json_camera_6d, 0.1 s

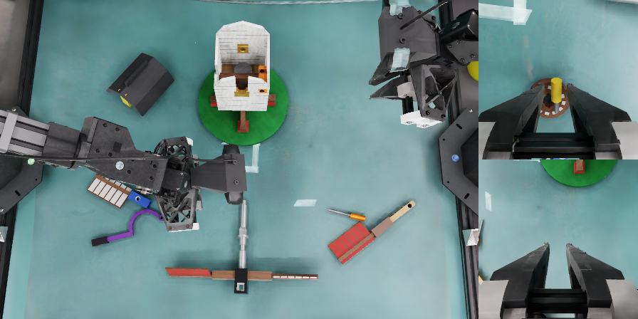R 207 -108 635, -46 19 87, 1 -98 21, 16. L -86 53 766, 16 17 97, 9 98 -19, 23. Camera 786, -2 -22 -98
{"right": {"position": [0.207, -0.108, 0.635], "rotation": [-0.886, -0.109, -0.451, 0.011, -0.977, 0.215], "gripper": 0.016}, "left": {"position": [-0.086, 0.053, 0.766], "rotation": [0.982, -0.119, -0.145, 0.090, 0.977, -0.191], "gripper": 0.023}}

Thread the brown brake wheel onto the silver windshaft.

{"right": {"position": [0.206, -0.108, 0.635], "rotation": [-0.885, -0.109, -0.452, 0.011, -0.977, 0.214], "gripper": 0.016}, "left": {"position": [-0.086, 0.053, 0.766], "rotation": [0.982, -0.119, -0.145, 0.090, 0.977, -0.191], "gripper": 0.022}}
